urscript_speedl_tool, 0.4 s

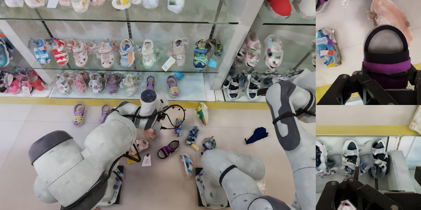R 546 693 510, 2 88 48, -100 0 3, 88. L -14 929 509, 7 97 22, -95 0 32, 62. Camera 1108, 0 84 54, 100 0 0

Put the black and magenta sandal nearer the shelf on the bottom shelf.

speedl(in_tool([0.001, 0.001, 0.000, 0.00, 0.00, 0.00]), a=5) # right
rq_move(0) # right
speedl(in_tool([-0.070, -0.089, -0.013, -0.08, -0.18, -0.22]), a=5) # left
rq_move(189) # left
